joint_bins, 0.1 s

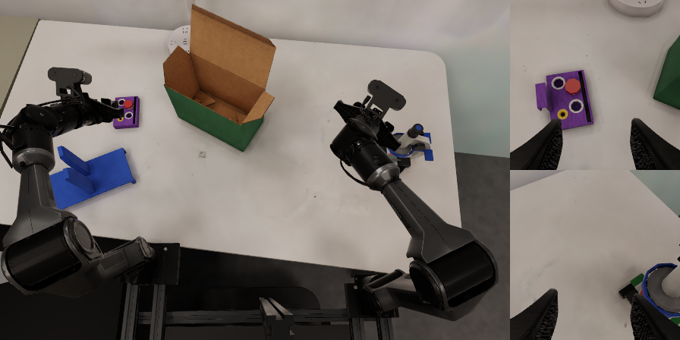R joints 24 88 -67 -51 59 87, 380 -234 212, 62 -40 -67, -56 -83 -2, 51. L joints 32 80 -58 -30 42 48, 349 420 200, 67 -4 -74, 0 -100 5, 47. Camera -23 2 878, 34 4 -94, 12 -99 0

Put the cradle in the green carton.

124 126 131 127 131 132 133 133 125 130 135 130 120 123
